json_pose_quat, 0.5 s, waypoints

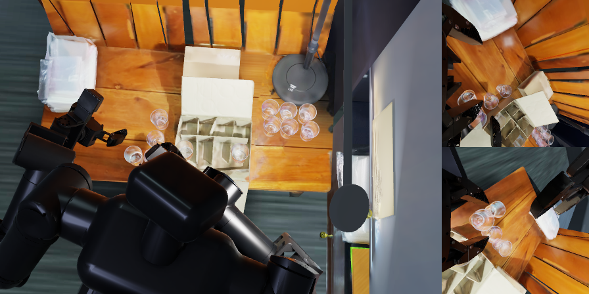R 222 192 98, 27 66 -70, 93 -38 0, 48. L 271 327 161, 55 -16 -82, -28 -96 0, 82. Camera 14 -108 1620, 20 8 -98, 39 -92 0
{"right": {"position": [0.222, 0.192, 0.098], "rotation": [0.213, -0.766, -0.515, -0.320], "gripper": 0.048}, "left": {"position": [0.271, 0.327, 0.161], "rotation": [0.043, 0.945, -0.132, 0.297], "gripper": 0.082}}

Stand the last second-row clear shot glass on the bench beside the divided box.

{"right": {"position": [0.221, 0.191, 0.066], "rotation": [0.212, -0.766, -0.518, -0.316], "gripper": 0.058}}
